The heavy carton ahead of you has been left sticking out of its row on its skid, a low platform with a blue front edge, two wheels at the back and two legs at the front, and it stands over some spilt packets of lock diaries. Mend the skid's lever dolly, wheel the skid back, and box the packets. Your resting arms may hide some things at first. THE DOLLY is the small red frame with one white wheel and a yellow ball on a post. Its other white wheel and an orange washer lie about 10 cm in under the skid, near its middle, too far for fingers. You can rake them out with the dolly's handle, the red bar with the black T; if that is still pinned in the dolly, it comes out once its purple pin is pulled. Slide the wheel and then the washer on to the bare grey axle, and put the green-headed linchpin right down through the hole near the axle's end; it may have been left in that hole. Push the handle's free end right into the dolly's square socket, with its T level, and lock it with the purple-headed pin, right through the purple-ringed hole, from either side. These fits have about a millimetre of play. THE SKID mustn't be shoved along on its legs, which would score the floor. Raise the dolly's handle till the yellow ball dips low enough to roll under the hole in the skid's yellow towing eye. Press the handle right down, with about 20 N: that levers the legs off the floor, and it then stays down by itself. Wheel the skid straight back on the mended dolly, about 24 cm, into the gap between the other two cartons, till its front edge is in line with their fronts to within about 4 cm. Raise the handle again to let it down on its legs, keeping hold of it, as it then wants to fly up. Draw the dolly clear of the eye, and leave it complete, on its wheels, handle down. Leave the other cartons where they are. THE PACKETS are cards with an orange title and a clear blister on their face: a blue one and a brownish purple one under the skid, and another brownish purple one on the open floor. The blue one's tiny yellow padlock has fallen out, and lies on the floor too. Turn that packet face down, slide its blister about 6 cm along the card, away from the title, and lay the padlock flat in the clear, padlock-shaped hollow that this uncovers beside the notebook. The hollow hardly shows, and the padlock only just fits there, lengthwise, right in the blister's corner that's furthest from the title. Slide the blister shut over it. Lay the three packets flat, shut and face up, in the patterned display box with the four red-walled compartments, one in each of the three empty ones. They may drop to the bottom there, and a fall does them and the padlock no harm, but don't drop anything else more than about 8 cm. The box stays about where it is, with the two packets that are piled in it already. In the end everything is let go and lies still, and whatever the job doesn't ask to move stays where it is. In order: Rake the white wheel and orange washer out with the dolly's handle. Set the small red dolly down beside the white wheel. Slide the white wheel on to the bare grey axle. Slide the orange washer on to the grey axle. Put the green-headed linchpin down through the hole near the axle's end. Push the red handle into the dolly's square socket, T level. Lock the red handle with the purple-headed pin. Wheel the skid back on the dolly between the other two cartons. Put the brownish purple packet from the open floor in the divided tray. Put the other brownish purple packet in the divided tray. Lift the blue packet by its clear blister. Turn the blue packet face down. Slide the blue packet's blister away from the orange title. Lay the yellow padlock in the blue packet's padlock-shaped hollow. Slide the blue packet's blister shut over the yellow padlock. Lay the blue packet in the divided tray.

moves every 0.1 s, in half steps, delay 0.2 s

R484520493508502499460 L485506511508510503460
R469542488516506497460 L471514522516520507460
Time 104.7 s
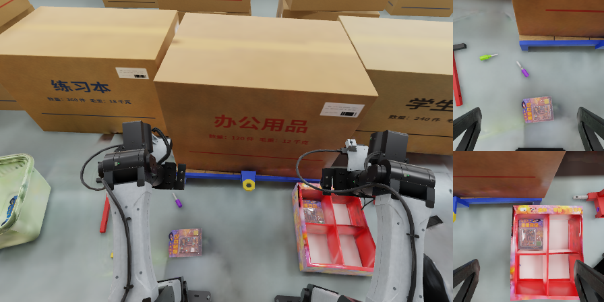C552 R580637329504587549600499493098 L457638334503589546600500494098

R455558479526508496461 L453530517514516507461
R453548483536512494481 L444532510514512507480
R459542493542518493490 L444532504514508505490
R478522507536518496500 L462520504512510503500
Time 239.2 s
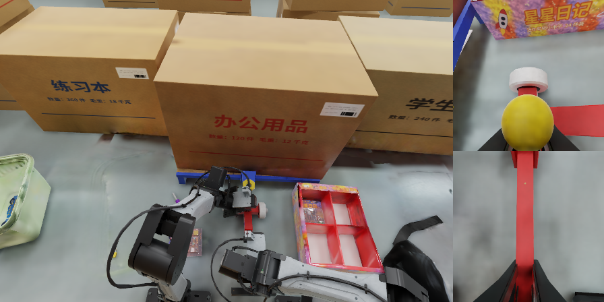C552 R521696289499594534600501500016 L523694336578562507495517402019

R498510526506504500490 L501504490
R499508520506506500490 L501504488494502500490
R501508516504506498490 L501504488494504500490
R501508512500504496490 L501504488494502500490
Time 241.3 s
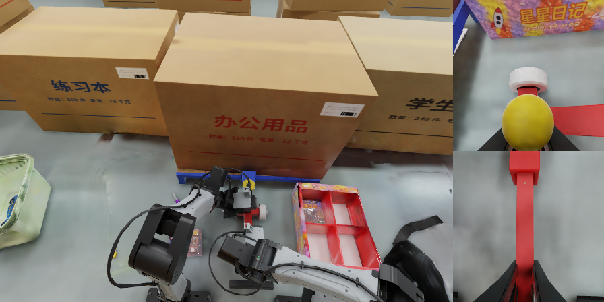C552 R520696293500596529600501496016 L523695334577563505494515401019

R500496504
R500496504
R500496504
R500496504
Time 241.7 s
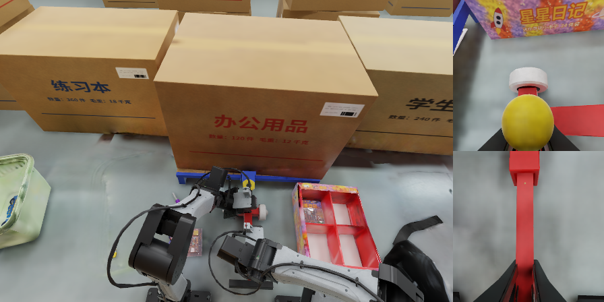C552 R520696293500596529600501496016 L523695334577563505494514401019

R500496504
R500498504
R498498504 L498500504
R498498504 L498500504
R498498504
R498498504
R498498504502500500525 L498500504502500500528
R498498504502500500525 L498500504502500500528
R498500498500498500521 L498500504502500500523
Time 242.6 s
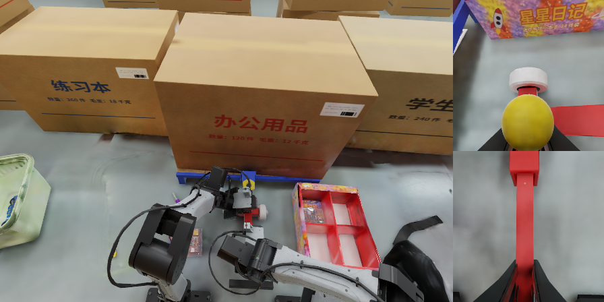C552 R520696294501595530600500495018 L524695334578563504494514401021

R497512482488494503500 L498496504
R496516476486494503500 L498496504
R496516476486494503500 L498496504
R496516476486494503500 L498496504
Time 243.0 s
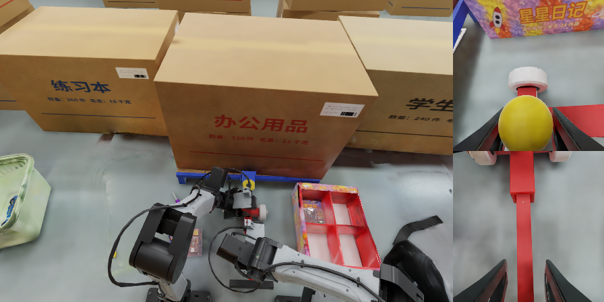C552 R520693297503593536600500493040 L524695334578563504494514401045

R518494467484502495500 L477486489496502500500
R539472459485512487500 L456476475490504503500
R540468467487512485500 L458474475490504503500
R518450461495510492505 L451456487496490500500
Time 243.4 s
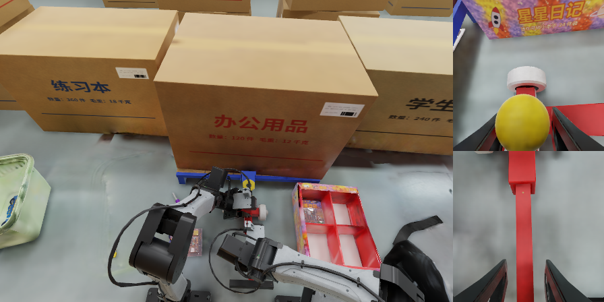C552 R522694294504595531600498493040 L521696333577564502493512401045

R501440452500506500505 L448444499502476498500
R493442454502504504500 L448444505504472498500
R491456446508494497500 L449468489498464498494
R490474435509482489500 L454492475492460501494
